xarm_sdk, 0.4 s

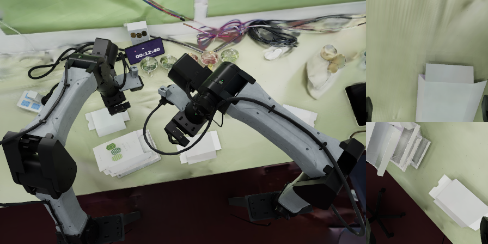R 243 -21 209, -7 37 -93, 69 -65 -31, 98. L 418 180 93, 13 -2 -99, -95 -30 -12, 97. Camera 62 3 809, 31 -4 -95, -14 -99 0
right.set_servo_cartesian([243.2, -20.9, 209.4, -161.5, -12.0, 42.4])
right.set_gripper_position(844)
left.set_servo_cartesian([418.0, 180.0, 92.9, -173.1, -3.6, -72.7])
left.set_gripper_position(842)

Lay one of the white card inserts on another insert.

right.set_servo_cartesian([250.8, -80.9, 205.9, -164.1, -5.2, 22.0])
right.set_gripper_position(850)
left.set_servo_cartesian([406.7, 179.5, 59.6, -174.6, 0.1, -76.9])
left.set_gripper_position(849)
